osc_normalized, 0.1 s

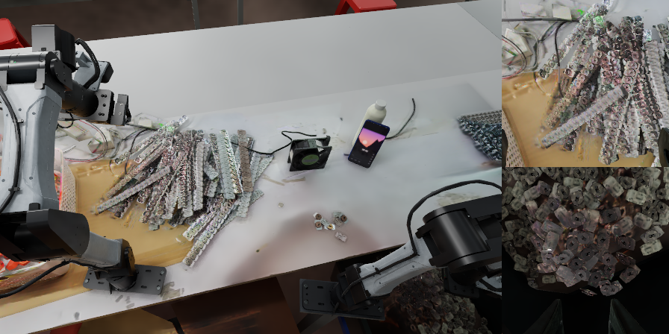R 73 -586 -19, 0 -15 -99, -99 16 -2, 32. L 280 321 323, 49 0 -87, 0 -100 0, 98. Camera -192 -39 842, 57 3 -82, 8 -100 3

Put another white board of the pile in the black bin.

[0.018, 0.084, 0.035, 0.010, -0.001, -0.031, 0.34, 0.000, 0.000, 0.000, 0.000, 0.000, 0.000, -1.00]
